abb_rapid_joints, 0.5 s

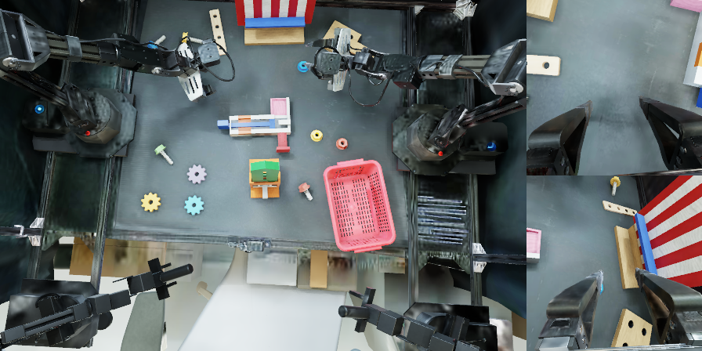R joints -31 -8 57 -15 -19 -29, 190 -115 122, 36 78 -50, 82 -1 57, 39. L joints 23 -6 53 4 14 -3, 135 161 46, 20 -46 -87, -93 -38 -2, 59. Camera -311 -21 1048, 18 1 -98, 6 -100 0
T_ROB_R: MoveAbsJ [-31.1,-8.0,56.5,-15.2,-19.4,-29.1], vmax, fine, tool0;
T_ROB_R: g_MoveTo 39.2;
T_ROB_L: MoveAbsJ [23.1,-6.4,52.7,4.5,13.6,-3.4], vmax, fine, tool0;
T_ROB_L: g_MoveTo 59.0;

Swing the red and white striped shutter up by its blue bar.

T_ROB_R: MoveAbsJ [-47.3,18.4,50.8,-24.5,-58.2,-60.4], vmax, fine, tool0;
T_ROB_R: g_MoveTo 30.4;
